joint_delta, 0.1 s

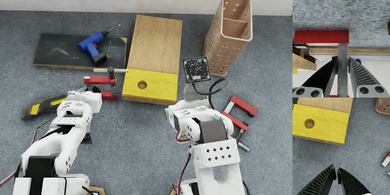R joints -16 -48 33 70 -87, 183 -91 148, 56 7 -83, 18 -98 4, 0. L joints -7 -6 56 -8 92, 251 132 48, 74 2 -67, -3 100 -1, 11. Camera 3 5 560, 42 -3 -91, 3 -100 5

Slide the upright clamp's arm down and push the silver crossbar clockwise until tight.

R494519466515499500 L504503496496500489
